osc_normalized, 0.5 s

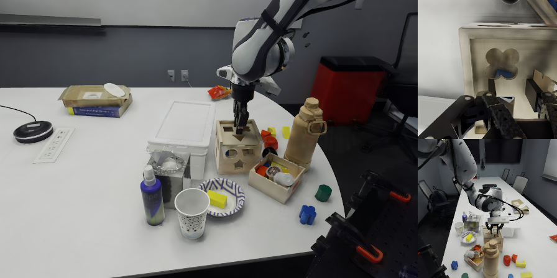R 612 -82 141, 0 0 -100, -77 64 0, 41. Camera 166 518 592, 58 -59 -56, -70 -71 3

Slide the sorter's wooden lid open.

[-0.221, 0.189, -0.017, 0.000, 0.000, 0.000, 0.08]
